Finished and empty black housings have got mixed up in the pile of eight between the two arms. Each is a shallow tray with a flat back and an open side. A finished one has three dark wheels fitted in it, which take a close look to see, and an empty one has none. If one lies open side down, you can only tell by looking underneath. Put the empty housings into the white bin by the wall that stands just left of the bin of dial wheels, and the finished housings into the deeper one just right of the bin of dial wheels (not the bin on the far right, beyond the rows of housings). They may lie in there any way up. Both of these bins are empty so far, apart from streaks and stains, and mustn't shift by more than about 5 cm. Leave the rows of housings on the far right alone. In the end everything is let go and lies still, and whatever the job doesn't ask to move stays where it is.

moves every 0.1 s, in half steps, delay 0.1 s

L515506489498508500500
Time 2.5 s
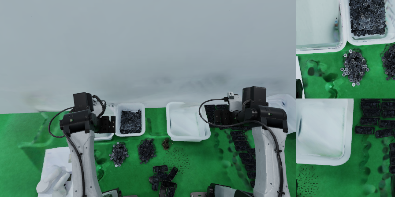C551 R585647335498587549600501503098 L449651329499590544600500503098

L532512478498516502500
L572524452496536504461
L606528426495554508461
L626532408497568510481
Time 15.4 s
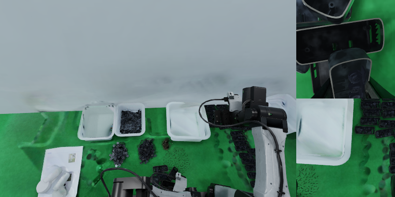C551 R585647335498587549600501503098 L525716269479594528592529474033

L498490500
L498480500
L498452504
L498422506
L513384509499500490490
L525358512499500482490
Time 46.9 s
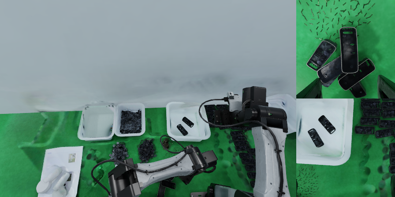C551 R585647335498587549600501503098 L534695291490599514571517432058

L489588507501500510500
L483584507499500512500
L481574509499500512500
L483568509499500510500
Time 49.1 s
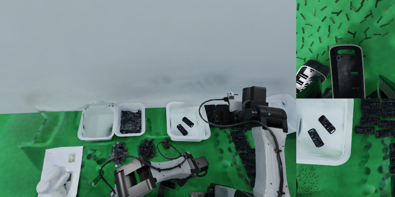C551 R585647335498587549600501503098 L532716292487598515569520431058

L496504502
L496504502
L496506502
L496504502
L496504502
L496504502
L496504502
L496504502
L496504502
L498504502
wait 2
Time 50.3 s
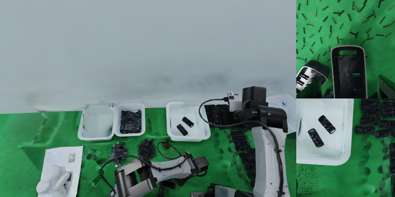C551 R585647335498587549600501503098 L532716293486598515569520431058

hold
hold
L500500500500500500460
L500500500500500500460
L500500500500500500462
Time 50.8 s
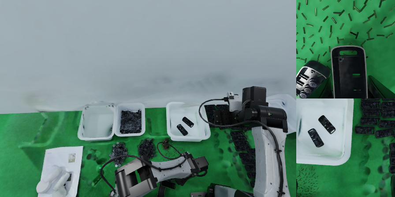C551 R585647335498587549600501503098 L532716293486598515570521431030

L500500500500500500471
L500500500500500500471
L500500500500500500471
L500492498
L500482498
L504456498
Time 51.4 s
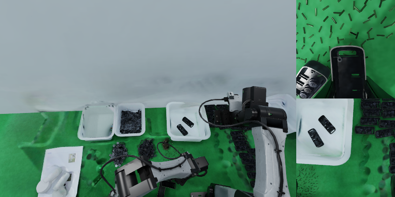C551 R585647335498587549600501503098 L531716293485598515570521431030

L510432499
L524396504503500488490
L532372507505502482490
L523372512506502480490
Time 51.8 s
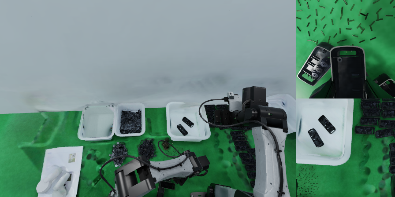C551 R585647335498587549600501503098 L528707292478597512568525431030

L513384519506502480490
L505414518505502482490
L503436516503504484490
L507452511503506486490
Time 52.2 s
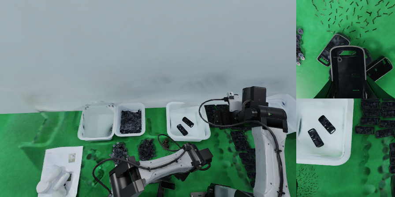C551 R585647335498587549600501503098 L528696294480597513570523433030

L511460507503506486490
L516464505505506486490
L516464503505504486490
L516464503505504486490
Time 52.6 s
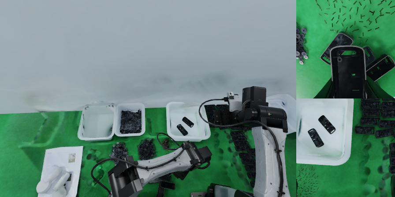C551 R585647335498587549600501503098 L527695294480597513570523432030

L516464503505504486490
L516464503505504486490
L514464503505504486490
L512470503503504488490
L506482500500504494490
L504490498
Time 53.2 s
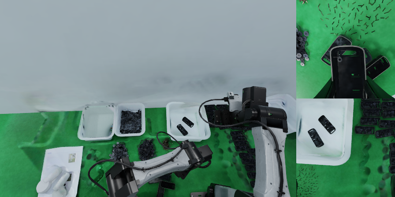C551 R585647335498587549600501503098 L529692295485598515571521432030

L504492498
L506492500
L506494500
L506494500
L504494498
L504494498
L504494500
L504494498
L504494498
L504494500
L489494509502496496490
L472494520504490494490
L428492546509474491490
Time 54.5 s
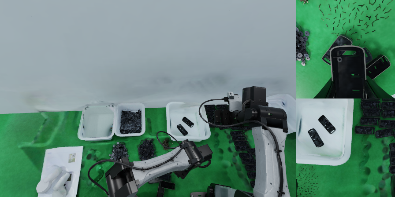C551 R585647335498587549600501503098 L527691296486598515572520434030

L388498565513462489490
L361500579515452489490
L355502583515450491490
L353504584515450491490
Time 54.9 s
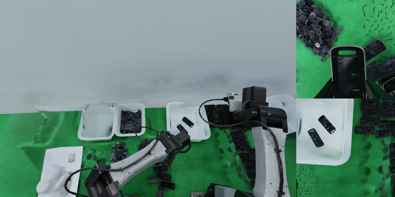C551 R585647335498587549600501503098 L510689308490598519587518454030

L353508582513452493490
L353510578513454493490
L357512577511456491490
L360514575511456491490
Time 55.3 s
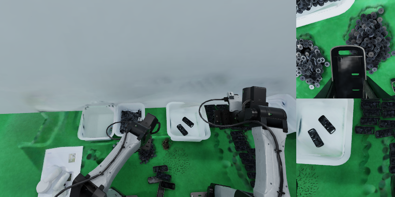C551 R585647335498587549600501503098 L481687326488595528599514494030

L364516573509458487490
L370520572507460485490
L375526576505460482490
L379520587510460479490
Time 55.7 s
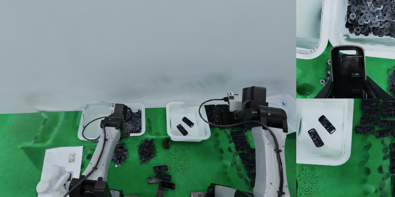C551 R585647335498587549600501503098 L458688338483593532597510523030

L380508597516458479490
L378504599518456477490
L378508601518454477490
L380522601516450475490
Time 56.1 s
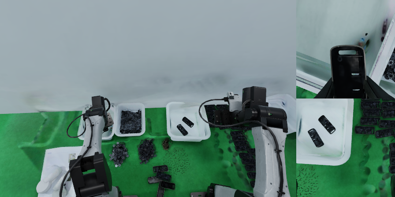C551 R585647335498587549600501503098 L431690354480592534585499552030

L382536601514450475490
L419580582502464476490
L453618562490478477490
L489624541488490479490
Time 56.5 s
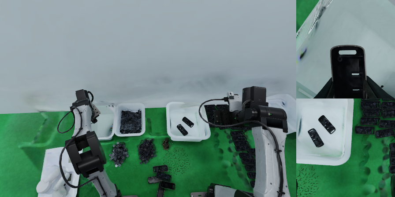C551 R585647335498587549600501503098 L413700367480593530571493570030

L499612534491496483490
L500576526497498488490
L500554522501498492490
L503532518503500492490
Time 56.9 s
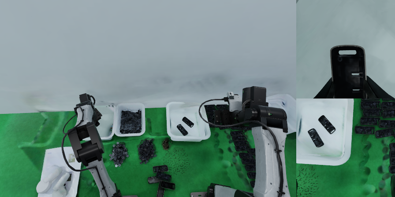C551 R585647335498587549600501503098 L413714369484596524570494572030

L503520514504500494490
L505518510503500492520
L505518508501500492520
L505520506501500492517
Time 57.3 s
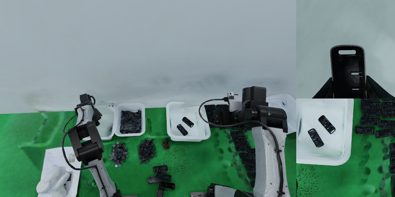C551 R585647335498587549600501503098 L412714370483595525570493571048

L505520506501500492500
L505520506501500492500
L505520506501500492500
L505520506501500492500
L505520506501500492500
L507520507501500492500
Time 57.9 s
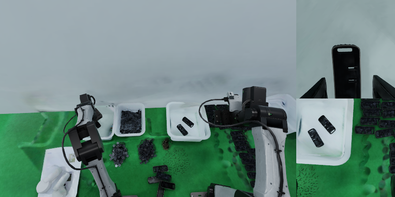C551 R585647335498587549600501503098 L413714370484595525570493571048

L505516506500500494500
L504510506
L502504506
L502504506
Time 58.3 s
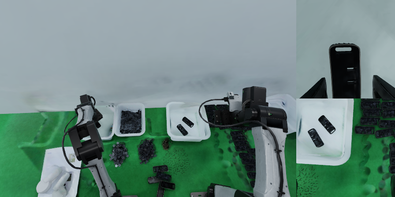C551 R585647335498587549600501503098 L413716370486596525569492572048

L502504506
L502504506
L502504506
L502502504
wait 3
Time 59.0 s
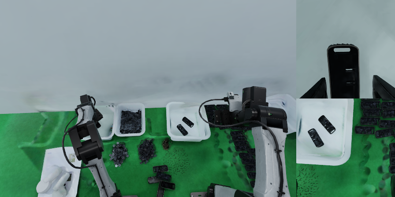C551 R585647335498587549600501503098 L413717371486596525569491572048

L500480498504500502500
L502462494508500503500
L509414483515502507500
L517366469523504510500
L555356440519532514512
L591380417509560513512
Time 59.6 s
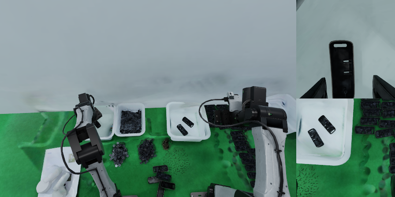C551 R585647335498587549600501503098 L415702369483592535571487569054

L627438394491588513506
L649478392483608515500
L661494391479620514500
L659490390481624516500
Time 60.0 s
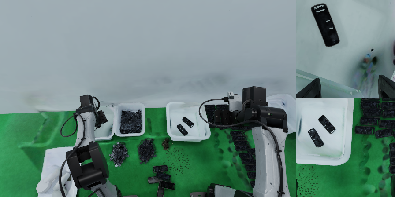C551 R585647335498587549600501503098 L431693354492593535592493539060

L655488390485624517500
L651490388485624515500
L648494385485624515500
L646498385485624515500
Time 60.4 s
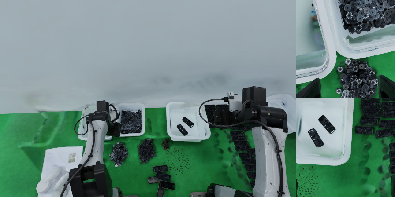C551 R585647335498587549600501504098 L459690336507597523596500472060

L644502383485622515500
L638504381483620513500
L632506380483616515500
L626508380483614515500
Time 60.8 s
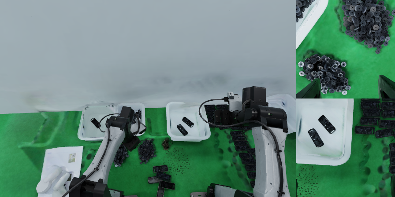C551 R585647335498587549600501504098 L482689321512599509566499425060

L620508385485610515500
L613506393485606515500
L597504416489590513500
L582500430491578511500
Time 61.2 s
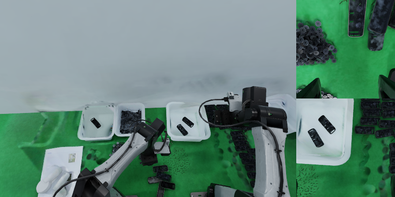C551 R585647335498587549600501504098 L504690302506600493512492401060

L552498452495556508500
L535496467498542506500
L512496479498524504500
L503496486500516502500
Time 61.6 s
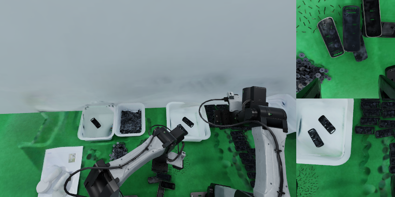C551 R585647335498587549600501504098 L515690295499599488484488402060

L497498492500510502500
L497498492500510502500
L497498492500510502500
L497498492500508502500
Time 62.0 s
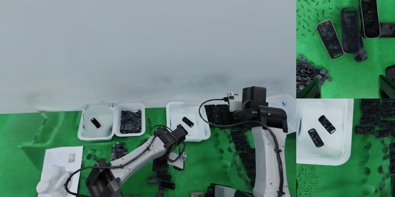C551 R585647335498587549600501504098 L515690295499599488483488402060

L495496492500508502500
L495496492500508502500
L495498492500508502500
L497498492500508502500
L495498490500508502500
L495498492500508502500
L495498492500508502500
L495498492500508502500
L495498492500508502500
L495516490500506502500
L495536488498502502500
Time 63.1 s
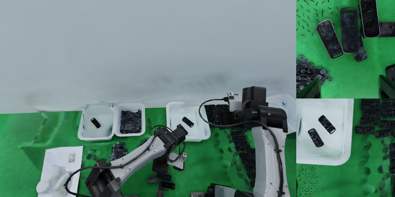C551 R585647335498587549600501504098 L515690295499599488482488402060

L491572483496496504500
L484600479492494505500
L482602472492494505500
L480594468491494507500
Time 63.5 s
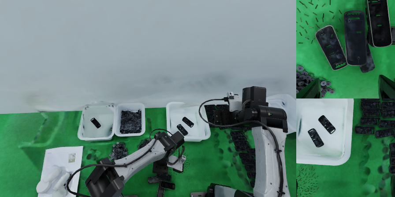C551 R585647335498587549600501504098 L515703295501599489482489402060

L484572469492496505500
L484558471492496505500
L486536477492496505500
L486524479492496505500
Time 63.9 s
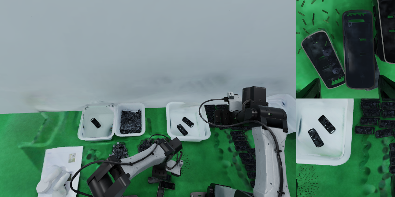C551 R585647335498587549600501504098 L514711293500599488482489402060

L489516481492498503500
L489514481494498504500
L489514481494498504500
L489514481494498504500
L489514481494498504500
L489514481494498504500
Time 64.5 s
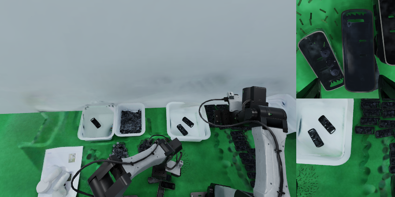C551 R585647335498587549600501504098 L514711293499599488482488402060

L491512485494496502500
L495508492
L498504496
hold
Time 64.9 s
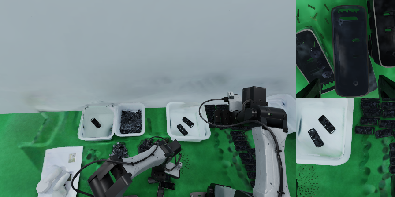C551 R585647335498587549600501504098 L513713291498599485484485402060

hold
hold
L498500500500500500460
L498500500500500500460
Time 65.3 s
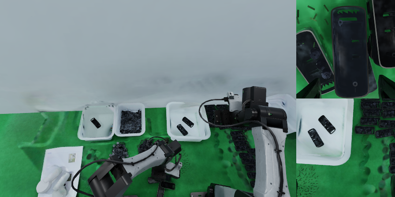C551 R585647335498587549600501504098 L513713291498599485484485402050

L498500500500500500460
L498500500500500500470
L498500500500500500470
L500500500500500500470
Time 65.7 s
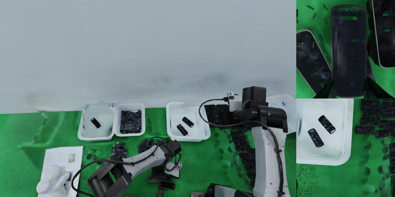C551 R585647335498587549600501504098 L513713291498599485484485402030

L500488500
L500474502
L502438506
L507400513
L512378529509500489490
L505372537511500487490
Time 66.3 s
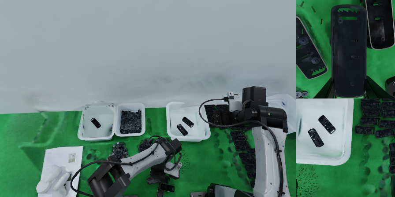C551 R585647335498587549600501504098 L511705289493598481485480403030

L495400536511502487490
L493430534509504489490
L496456524509504491490
L501468518509504493490
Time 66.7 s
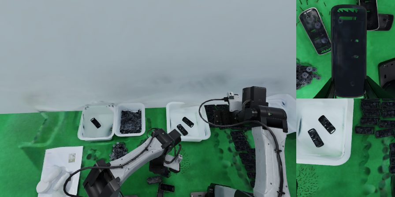C551 R585647335498587549600501504098 L509693292496598482486481403030

L503474514509504493490
L503474514509504493490
L503474514509504493490
L503474514509502493490
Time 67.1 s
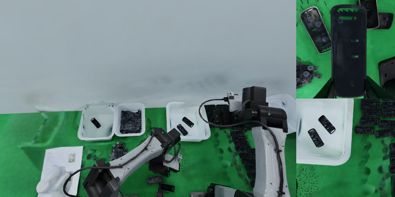C551 R585647335498587549600501504098 L509693293496598482485481403030

L503474514509502493490
L503474514509502493490
L503474514509502493490
L503474514509502493490
L503474514509502493490
L503478512506502495490
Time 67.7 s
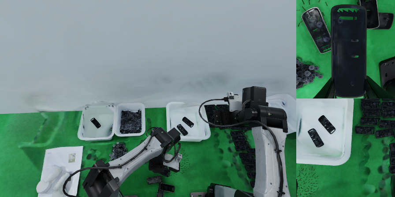C551 R585647335498587549600501504098 L510691293497598483484483403030

L501488508
L500496506
L498500504
L498500504
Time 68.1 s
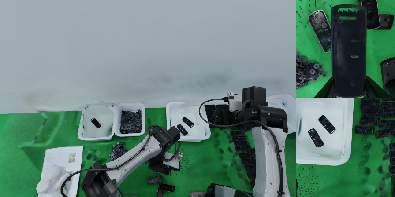C551 R585647335498587549600501504098 L510689294499599485483485403030

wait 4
L481498515504492500490
L464496525506484500490
L422492552510466503490
L386492569512452503490
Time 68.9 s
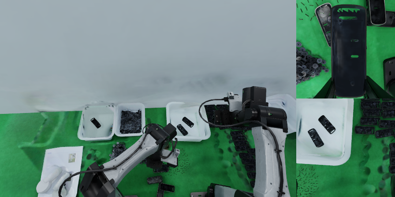C551 R585647335498587549600501504098 L507688298502599487490487401030

L357496581513440507490
L347500580511438509490
L347506580509440509490
L349506582509440507490
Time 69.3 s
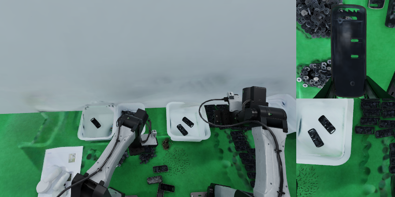C551 R585647335498587549600501504098 L480685315504600498533496406030

L354506591512440505490
L356506599514438503490
L356510599512438503490
L356512597512436503490
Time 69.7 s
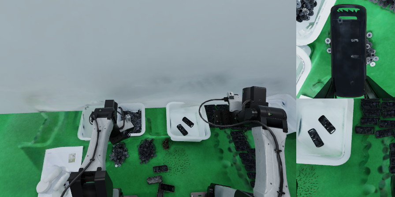C551 R585647335498587549600501504098 L457684328502600507562504422030

L358522597510434501490
L358530597508430501490
L393576580494446496490
L429618564483460493490
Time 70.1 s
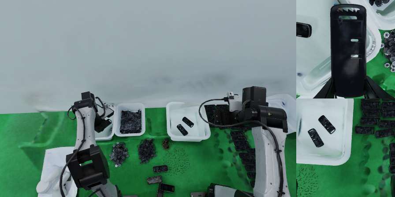C551 R585647335498587549600501504098 L430688347496599514586511451030

L467632539479478490490
L484624527481486492490
L493586513488492497490
L496568506492494497490
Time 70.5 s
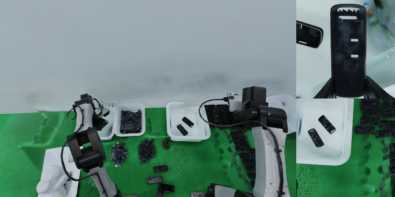C551 R585647335498587549600501504098 L426705353499600506590503457030

L500550498494494498490
L503544488490494497490
L505542482488494495520
L505540484488494495520
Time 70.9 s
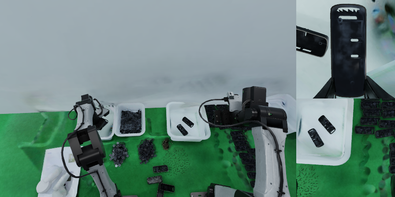C551 R585647335498587549600501504098 L425706355498600508590505457031

L505540484488494497518
L507540485488496497500
L507538485488496497500
L507538485488496495500
